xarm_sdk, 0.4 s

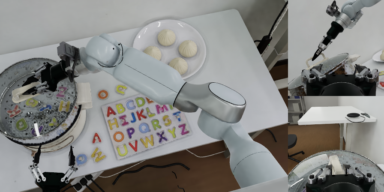R 596 286 263, 6 88 -46, 100 -7 0, 30. L 404 227 223, 97 -26 4, -21 -87 -43, 83. Camera 118 33 1071, 40 -11 -91, -26 -96 0
right.set_servo_cartesian([596.3, 285.5, 263.4, -179.5, -62.5, 85.5])
right.set_gripper_position(303)
left.set_servo_cartesian([404.2, 227.4, 222.9, -85.1, -64.1, -109.2])
left.set_gripper_position(850)

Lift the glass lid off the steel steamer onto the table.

right.set_servo_cartesian([592.0, 287.5, 263.6, -179.8, -62.1, 85.9])
right.set_gripper_position(0)
left.set_servo_cartesian([404.1, 226.8, 222.8, -85.3, -64.1, -109.1])
